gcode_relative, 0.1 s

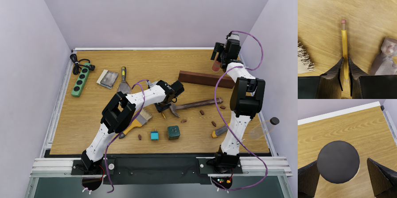R 602 -399 124, 87 -23 -44, -25 -97 -1, 82. L 305 -28 17, 35 17 -92, 47 -88 2, 6. Camera -163 35 942, 50 0 -87, -1 -100 0

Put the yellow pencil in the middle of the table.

T1 G91 G1 X-0.4 Y0.0 Z0.3 A0.0 B0.0 C0.0 S82.5
T2 G91 G1 X-0.4 Y0.2 Z0.0 A0.0 B0.0 C0.0 S0.0
